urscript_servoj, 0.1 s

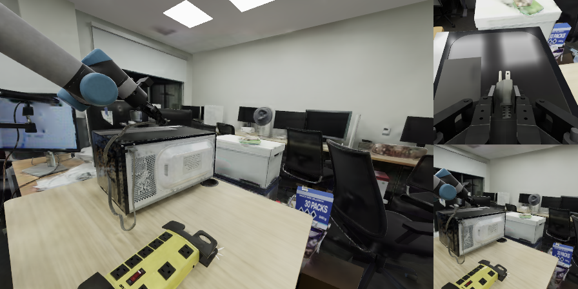R joints -184 -81 115 -172 -95 4, 647 69 308, 73 -13 -68, -18 -98 0, 22. Camera 223 -531 376, 80 56 -22, 59 -81 6
servoj([-3.2091, -1.4095, 2.0082, -2.9962, -1.6556, 0.0744])
rq_move(190)

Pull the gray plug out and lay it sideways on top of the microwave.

servoj([-3.2110, -1.3958, 2.0157, -3.0214, -1.6519, 0.0759])
rq_move(254)
